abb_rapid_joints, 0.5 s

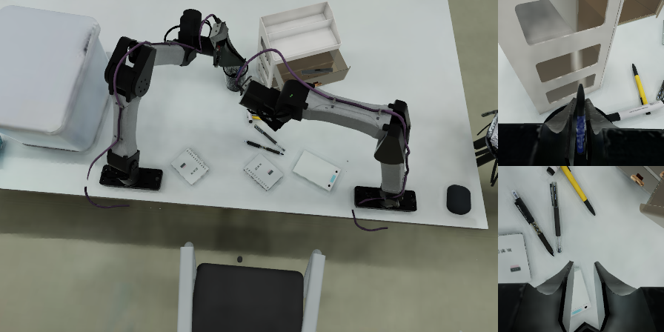R joints 74 115 109 -66 27 15, 181 -36 178, 52 14 -84, 72 -60 34, 22. L joints -21 126 80 26 74 18, 412 92 136, -10 -99 -9, -100 10 1, 8. Camera -301 20 1036, 35 1 -94, 8 -100 2
T_ROB_R: MoveAbsJ [74.2,114.6,108.7,-65.9,27.4,14.6], vmax, fine, tool0;
T_ROB_R: g_MoveTo 22.0;
T_ROB_L: MoveAbsJ [-20.7,125.8,80.1,26.2,73.9,18.0], vmax, fine, tool0;
T_ROB_L: g_MoveTo 8.4;

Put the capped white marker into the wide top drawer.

T_ROB_R: MoveAbsJ [71.0,131.4,116.7,-45.8,43.5,37.2], vmax, fine, tool0;
T_ROB_R: g_MoveTo 22.2;
T_ROB_L: MoveAbsJ [-20.7,126.1,79.3,27.2,74.0,17.9], vmax, fine, tool0;
T_ROB_L: g_MoveTo 0.0;
